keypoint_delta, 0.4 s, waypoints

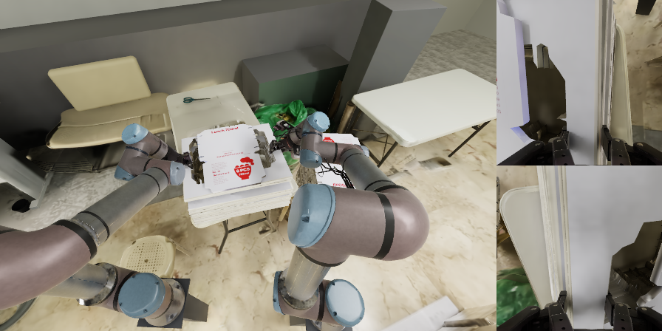R 119 756 680, -40 85 33, -92 -36 -19, 49. L -301 761 587, 31 92 24, -91 36 -19, 42. Camera 958, -2 79 62, 100 2 0

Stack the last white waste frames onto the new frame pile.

R505504483463486492536514507 L506503482536486510463514495
